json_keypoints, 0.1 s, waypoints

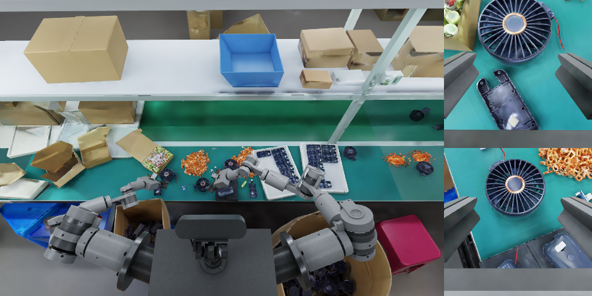R 466 52 90, 22 53 -82, 92 -39 -1, 74. L 499 351 59, 51 -25 -82, -45 -89 0, 73. Camera -162 -30 1439, 54 1 -84, 0 -100 -1
{"right": {"points": [439.5, -10.8, 188.6, 422.5, 70.7, 90.3, 508.5, 34.0, 89.5]}, "left": {"points": [437.4, 381.7, 157.1, 478.0, 309.5, 58.5, 519.8, 393.1, 58.8]}}

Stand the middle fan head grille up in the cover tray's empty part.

{"right": {"points": [438.5, -8.1, 191.0, 421.5, 73.2, 92.5, 507.9, 36.6, 92.1]}, "left": {"points": [438.1, 382.4, 157.4, 477.2, 309.0, 58.9, 520.6, 392.6, 58.8]}}
